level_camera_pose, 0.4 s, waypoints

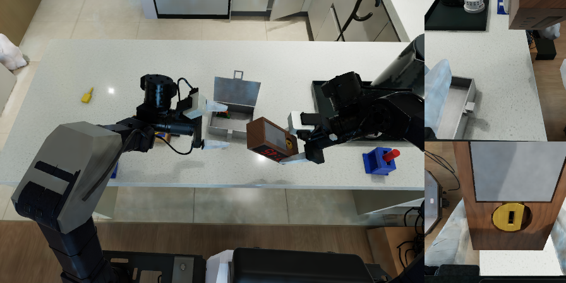R 172 520 234, -67 74 1, 2 1 100, 62. L 27 498 280, 98 21 -1, -1 1 -100, 91. Camera 691, 0 90 43, 100 0 0
R543630309433574501502501600062 L507625320598521499499501400091

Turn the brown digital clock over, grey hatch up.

R546636305464593500501501600022
